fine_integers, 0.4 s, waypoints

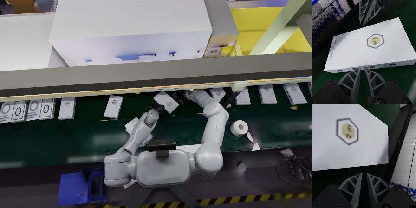R 565 -152 40, 37 61 -70, 55 47 69, 8. L 475 -40 36, 63 -35 -69, -72 -61 -34, 7. Camera -49 25 1273, 41 -2 -91, -7 -100 -1
56532,-15183,3973,10551,25827,11515,754,47526,-3962,3570,25292,-13936,12255,720

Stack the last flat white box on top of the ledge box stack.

55982,-14185,1684,10573,25855,11548,704,48354,-4369,1645,25302,-13903,12249,654
